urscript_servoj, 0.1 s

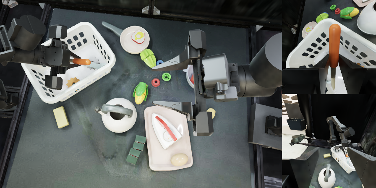R joints 5 75 62 3 -9 -6, 1 -33 361, -10 98 -18, 99 11 7, 60. L joints 23 59 36 -26 6 38, 138 219 121, 26 -61 -75, -94 3 -35, 17. Camera -115 -6 712, 27 1 -96, 10 -100 2
servoj([0.0790, 1.3161, 1.0856, 0.0485, -0.1607, -0.1025]) # right
rq_move(76) # right
servoj([0.4069, 1.0238, 0.6266, -0.4538, 0.0989, 0.6646]) # left
rq_move(206) # left

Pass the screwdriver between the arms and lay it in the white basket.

rq_move(77) # right
servoj([0.4386, 1.0100, 0.6003, -0.4947, 0.1017, 0.7048]) # left
rq_move(255) # left
